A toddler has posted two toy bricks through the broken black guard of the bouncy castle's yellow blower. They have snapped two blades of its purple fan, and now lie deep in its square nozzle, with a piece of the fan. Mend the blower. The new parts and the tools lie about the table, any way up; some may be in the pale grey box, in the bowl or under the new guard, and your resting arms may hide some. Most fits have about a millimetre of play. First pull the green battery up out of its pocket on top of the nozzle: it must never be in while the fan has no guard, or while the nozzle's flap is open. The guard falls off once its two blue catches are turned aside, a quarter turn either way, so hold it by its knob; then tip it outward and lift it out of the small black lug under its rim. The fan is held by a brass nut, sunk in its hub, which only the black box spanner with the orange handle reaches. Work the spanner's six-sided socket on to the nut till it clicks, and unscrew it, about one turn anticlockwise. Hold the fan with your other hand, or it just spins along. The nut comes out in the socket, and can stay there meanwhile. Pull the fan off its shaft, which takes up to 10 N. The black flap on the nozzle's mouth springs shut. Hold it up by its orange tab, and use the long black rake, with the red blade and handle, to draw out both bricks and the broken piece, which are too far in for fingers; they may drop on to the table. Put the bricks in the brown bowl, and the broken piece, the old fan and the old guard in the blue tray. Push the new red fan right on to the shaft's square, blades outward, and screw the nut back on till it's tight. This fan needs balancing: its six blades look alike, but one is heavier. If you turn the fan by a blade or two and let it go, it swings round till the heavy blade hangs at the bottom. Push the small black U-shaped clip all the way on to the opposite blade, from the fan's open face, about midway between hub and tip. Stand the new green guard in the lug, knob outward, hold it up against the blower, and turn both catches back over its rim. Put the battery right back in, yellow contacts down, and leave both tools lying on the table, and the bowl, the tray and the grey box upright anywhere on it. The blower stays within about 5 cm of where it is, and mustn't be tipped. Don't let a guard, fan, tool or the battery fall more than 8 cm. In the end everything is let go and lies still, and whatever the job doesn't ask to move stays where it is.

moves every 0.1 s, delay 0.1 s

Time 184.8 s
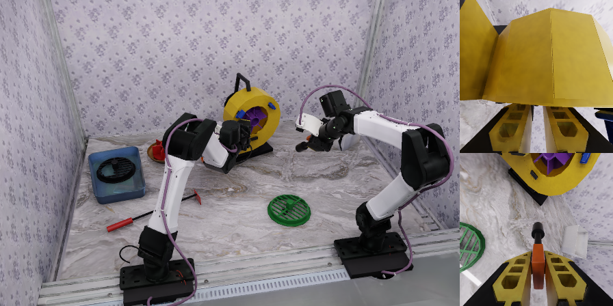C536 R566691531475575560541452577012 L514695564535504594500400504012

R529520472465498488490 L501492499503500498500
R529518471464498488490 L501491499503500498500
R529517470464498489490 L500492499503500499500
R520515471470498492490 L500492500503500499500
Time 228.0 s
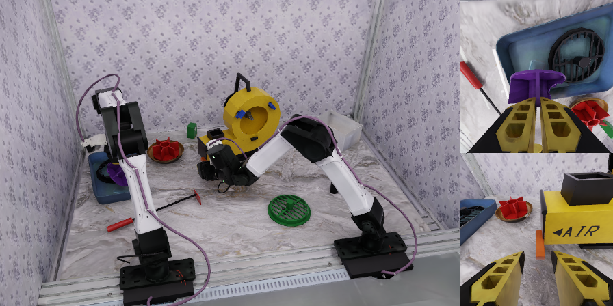C536 R477719540457538582589503545037 L406709524495600503488496599004

R497508510502500497500 L502514498498497502497
R498508509501500497500 L503513497498498501497
R500507506501499497500 L502512498498498502497
R501506503501499496500 L502513498498498502497
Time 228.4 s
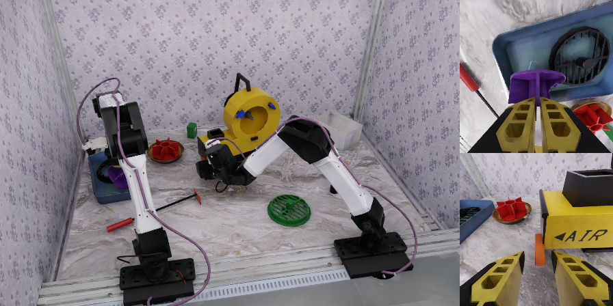C536 R476720543458537583590503544037 L406712524495600503487496599004

R501505501501499496500 L503514498498498501497
R500505500501499496500 L503512497497498501497
R501505500501499497500 L503509498498498501497
R501506500501499497500 L503508497497498501497
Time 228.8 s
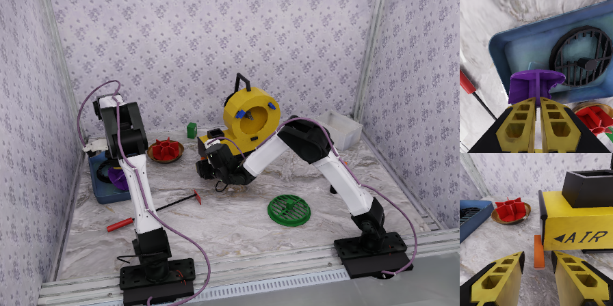C536 R476720543458537583590503544037 L406713524495600504487496599004

R501506500501498496500 L503508497497498501497
R501506500501498496500 L504508496497498501497
R501506500501498496500 L504508496497498501497
R501506500500499497500 L504507496497498501497
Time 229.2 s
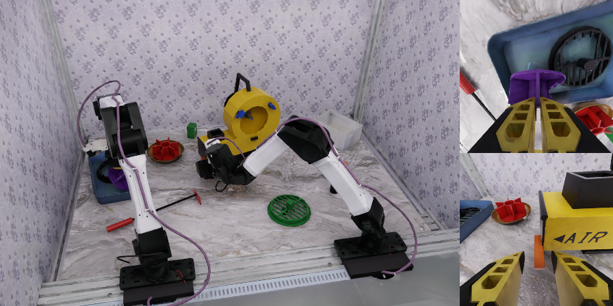C536 R476720543458537583590502544037 L406714524495600504487496599004

R501506500500499497500 L504507496497498501497
R501506500 L504507496497498501497
R501506500 L503507496497498501497
R501506500 L504507496497498501497
R501506500 L504507496497498501497
R501505500 L504507496497498501497
